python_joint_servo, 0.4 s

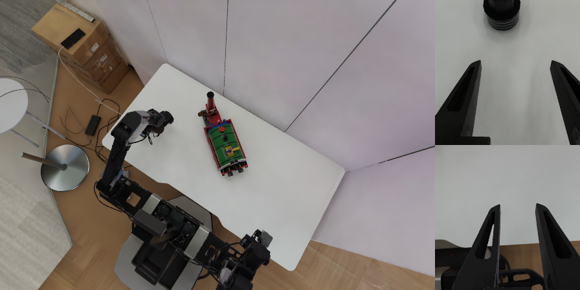R joints -3 57 -45 37 -1 1, 182 -343 271, 68 -5 -73, -7 -100 1, 29. L joints -4 138 -75 45 50 -111, 321 434 66, -15 78 -61, 99 16 -3, 59. Camera 165 -159 1323, 22 14 -97, 53 -85 0
right.servo_j([-0.051, 0.988, -0.781, 0.642, -0.013, 0.017])
right.gripper.move(0.029)
left.servo_j([-0.068, 2.408, -1.315, 0.789, 0.866, -1.940])
left.gripper.move(0.059)

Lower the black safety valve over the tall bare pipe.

right.gripper.move(0.030)
left.servo_j([0.007, 2.484, -1.348, 0.881, 0.990, -2.097])
left.gripper.move(0.060)
